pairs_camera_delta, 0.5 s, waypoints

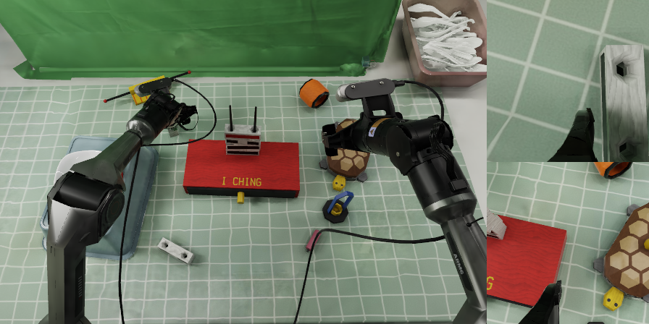R 204 -57 682, -10 -13 99, 98 -19 7, 98. L -196 -114 967, -14 -3 99, 95 -29 13, 52. Camera 848, -2 -45 -89

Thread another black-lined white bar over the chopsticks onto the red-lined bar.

R: rotation rx=+0.0 ry=+0.1 rz=+0.0 grip=+1 | L: position x=-2 y=+1 z=+22 rotation rx=-0.1 ry=+0.1 rz=+0.5 grip=+1
